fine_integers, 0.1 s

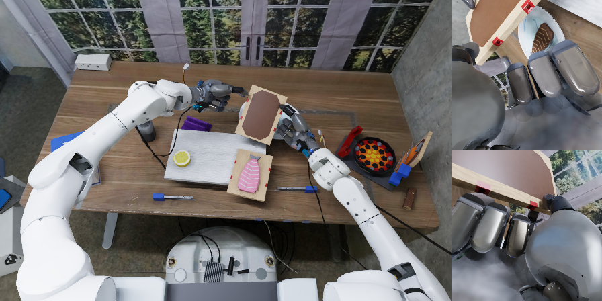R 612 -203 223, 62 70 35, -44 -5 90, 8, tips -49 -152 232, -50 -168 231, -25 -143 134, -4 -144 128, 9 -151 122. L 638 -78 246, -23 -93 -28, 56 11 -82, 35, tips -84 136 223, -82 179 223, -40 140 131, -21 144 128, -4 149 121. Camera -2 -2 986, 50 -2 -86, -1 -100 1
61220,-20291,22314,3111,14106,18094,766,-4902,-15175,23187,-4972,-16785,23118,-2546,-14341,13435,-364,-14385,12771,949,-15099,12181,63777,-7790,24608,9106,21977,-17632,3544,-8420,13606,22338,-8186,17897,22341,-4017,14008,13121,-2071,14443,12804,-438,14877,12108

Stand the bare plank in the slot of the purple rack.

61224,-20310,22297,3122,14109,18088,0,-4929,-15135,23208,-4977,-16797,23123,-2546,-14342,13435,-363,-14385,12772,949,-15099,12181,63508,-8515,24032,9076,22014,-17695,3818,-8422,13616,22334,-8176,17877,22336,-4016,14007,13123,-2069,14440,12810,-440,14882,12101
